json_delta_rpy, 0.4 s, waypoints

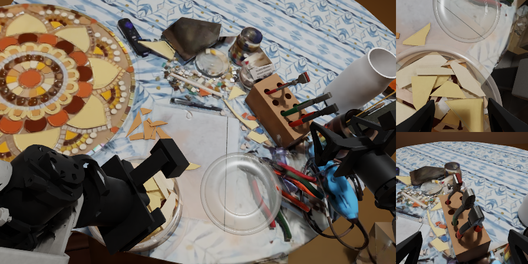R 437 -238 182, 92 1 -38, 0 -100 -4, 89. L 358 124 165, -2 -54 -84, -93 -30 21, 55. Camera 278 165 629, 36 -28 -89, -23 -95 20

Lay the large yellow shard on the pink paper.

{"left": {"position": {"x": -2.9, "y": -0.3, "z": -6.3}, "rotation": {"roll": -0.1, "pitch": 0.3, "yaw": 0.1}, "grip": 0.63}}
